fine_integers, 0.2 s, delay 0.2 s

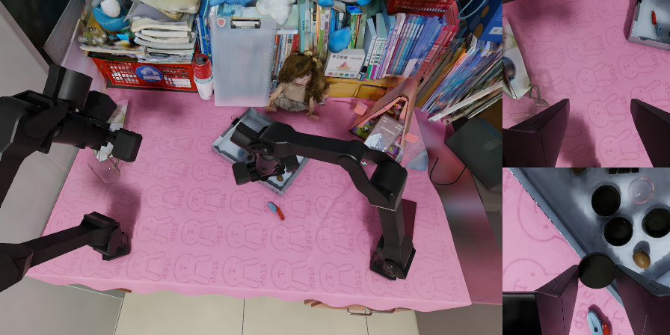R 236 -28 64, 17 3 -98, 33 -94 3, 28. L 187 323 283, 48 -16 -86, -31 -95 0, 51. Camera -183 -1 830, 50 1 -87, 6 -100 2
23603,-2842,6401,-30833,-5258,-2782,2798,18683,32293,28298,29180,-4581,7948,5070

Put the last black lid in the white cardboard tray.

35150,-9864,6798,-31086,1612,-5486,2287,18689,32288,28290,29175,-4585,7948,5103
